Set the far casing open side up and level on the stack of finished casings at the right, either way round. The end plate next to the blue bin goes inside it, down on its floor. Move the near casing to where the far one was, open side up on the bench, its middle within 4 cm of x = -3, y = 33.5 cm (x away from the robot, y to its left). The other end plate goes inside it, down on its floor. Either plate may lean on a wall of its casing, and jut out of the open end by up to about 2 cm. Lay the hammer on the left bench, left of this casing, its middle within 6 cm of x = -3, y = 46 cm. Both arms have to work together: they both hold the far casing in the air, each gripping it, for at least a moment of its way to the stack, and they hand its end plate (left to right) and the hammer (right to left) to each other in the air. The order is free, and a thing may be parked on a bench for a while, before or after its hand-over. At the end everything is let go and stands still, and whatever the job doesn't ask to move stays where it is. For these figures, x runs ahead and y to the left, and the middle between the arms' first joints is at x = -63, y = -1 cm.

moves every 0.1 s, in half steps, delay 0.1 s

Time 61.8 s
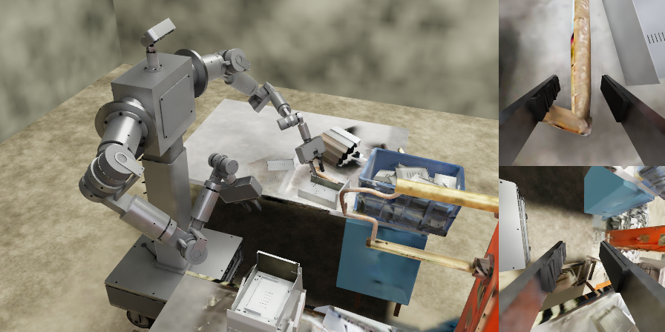C534 R505809623549587511585457469040e444796559 L588846741535587465429501429052e524776839

L500474500
L502474499
L502474499499500498470
L500474500499500498470
L500474500500500500489
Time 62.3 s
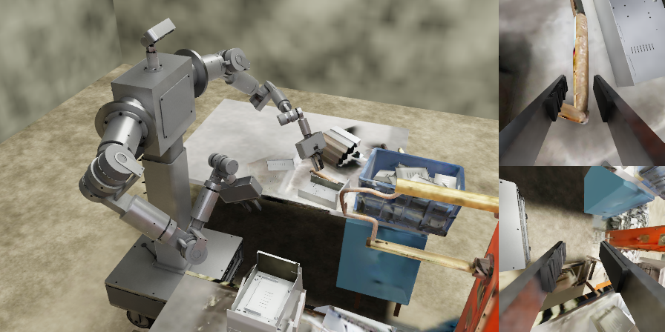C534 R505809623549587511585457469040e444796559 L588840740536587465429501429029e525774840

L502474499
L502484499e497506497
L500494500e495510498
hold
hold
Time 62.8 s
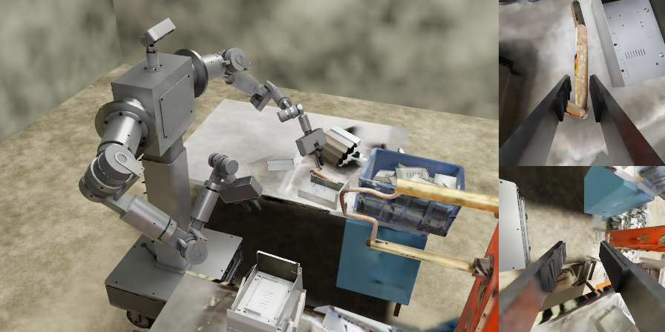C534 R505809623549587511585457469040e444796559 L588835740536587465429501429023e525774840

hold
L494504506504504501500e503496501
L478510521514516503500e507486508
L459514538524530506500e514474514
L441518560533540509500e516462520
L428518577537546514500e516456522
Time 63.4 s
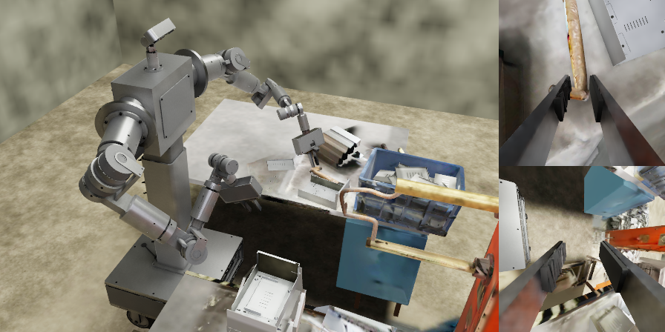C534 R505809623549587511585457469040e444796559 L579839749525593475416508446023e527769842

L421514586538550516500e515454524
L422508590535550519500e511456524
L427502586530546519500e508460521
L442496570523534515500e504468518
L466496542512520510500e503480509
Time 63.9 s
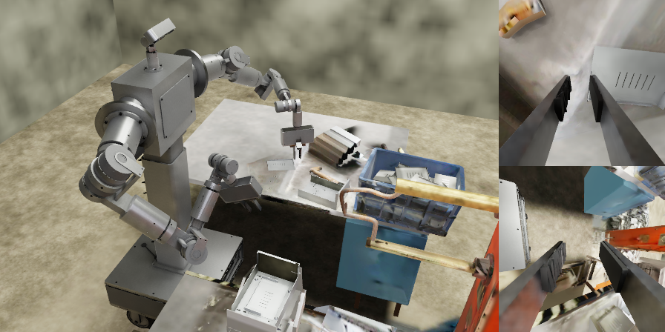C534 R505809623549587511585457469040e444796559 L560841769503600497401503486023e530760847

L488498515504508505500e501492504
hold
hold
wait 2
L501512497
L501524496
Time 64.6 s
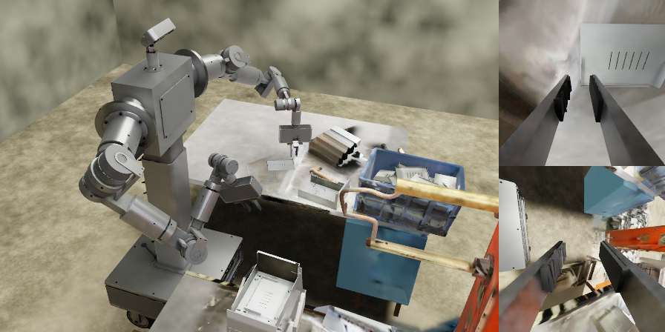C534 R505809623549587511585457469040e444796559 L557841773500600500400500492023e530758848

L500528494
L498520494
L498520494
L500524494e492524490
L499518496e491524493
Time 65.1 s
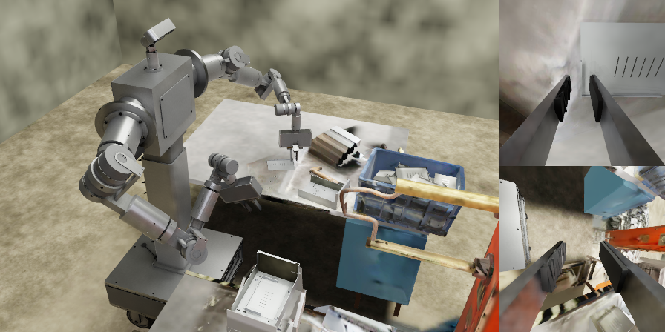C534 R505809623549587511585457469040e444796559 L558847771500600500400500492023e530761846

L497514497
L499514496
L499508498500502500478
L500502500500502500478
hold
